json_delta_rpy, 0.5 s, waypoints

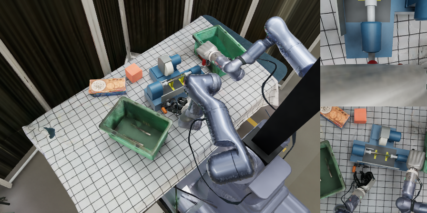R 485 -235 159, 9 -2 -100, 98 -18 9, 22, tips -12 95 116, -28 115 142, -27 72 89, -41 85 76, -54 84 63. L 416 58 70, 71 53 -47, 8 -71 -70, 33, tips 2 97 116, 18 126 137, 22 85 85, 38 88 75, 62 88 84. Camera -26 490 1081, 41 -34 -85, -63 -77 0

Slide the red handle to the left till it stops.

{"right": {"position": {"x": 0.8, "y": 7.3, "z": -1.0}, "rotation": {"roll": 0.3, "pitch": 0.6, "yaw": 0.0}, "grip": 0.07, "ring": {"ring_x": 0.0, "ring_y": 0.0, "ring_z": -0.1}, "little": {"little_x": 0.0, "little_y": 0.0, "little_z": 0.1}}, "left": {"position": {"x": 8.1, "y": 16.4, "z": -11.4}, "rotation": {"roll": 3.5, "pitch": -0.7, "yaw": -2.0}, "grip": 0.41, "thumb": {"thumb_x": -0.1, "thumb_y": 0.2, "thumb_z": -0.3}, "index": {"index_x": 0.0, "index_y": -0.3, "index_z": -0.1}, "middle": {"middle_x": 0.0, "middle_y": 0.0, "middle_z": -0.1}, "ring": {"ring_x": 0.0, "ring_y": 0.0, "ring_z": -0.1}, "little": {"little_x": 0.1, "little_y": 0.1, "little_z": 0.1}}}
